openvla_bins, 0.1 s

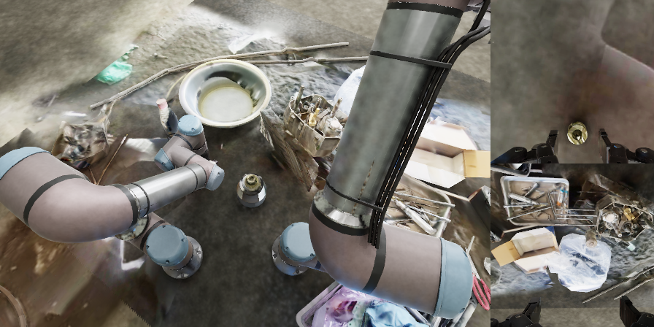R 420 -254 505, 28 8 96, -82 -49 28, 87. L -174 26 1126, 2 49 87, -94 -29 19, 47. Camera 1037, -2 -48 -87

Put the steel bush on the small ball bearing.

128 128 128 128 128 128 254 128 129 130 128 128 128 135
